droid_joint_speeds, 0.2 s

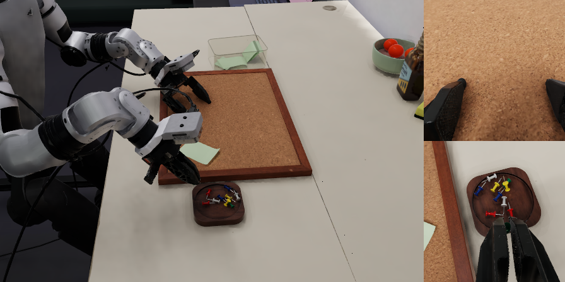R joints -31 -37 -12 -8 85 73 -60, 340 -258 65, 66 -19 -73, -27 -96 1, 5. L joints -30 12 -18 -3 -9 48 -18, 362 13 22, 66 -55 -52, -64 -77 1, 73. Camera 321 -738 549, 8 76 -64, 100 -10 0

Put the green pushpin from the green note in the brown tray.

[-0.15, -0.20, 0.21, 0.41, -0.51, -0.20, 0.70, 0.96, -0.24, -0.04, 0.05, -0.11, -0.04, 0.33, -0.01, 0.12]
